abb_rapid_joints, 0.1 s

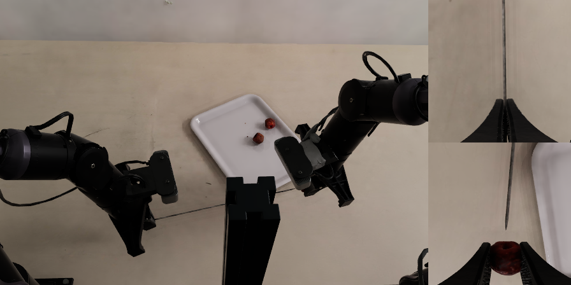R joints 15 90 -42 17 44 -102, 219 -167 73, 0 18 -98, 93 36 7, 23. L joints -47 77 -26 -17 29 44, 137 122 67, 8 -29 -95, -96 -29 0, 1. Camera -176 -1 687, 62 1 -78, 2 -100 0
T_ROB_R: MoveAbsJ [14.8,89.9,-42.2,17.0,44.1,-101.9], vmax, fine, tool0;
T_ROB_R: g_MoveTo 22.7;
T_ROB_L: MoveAbsJ [-46.7,76.7,-26.1,-17.1,29.4,43.8], vmax, fine, tool0;
T_ROB_L: g_MoveTo 1.2;

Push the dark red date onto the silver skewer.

T_ROB_R: MoveAbsJ [16.2,90.4,-42.3,17.1,43.6,-100.4], vmax, fine, tool0;
T_ROB_R: g_MoveTo 21.5;
T_ROB_L: g_MoveTo 0.0;
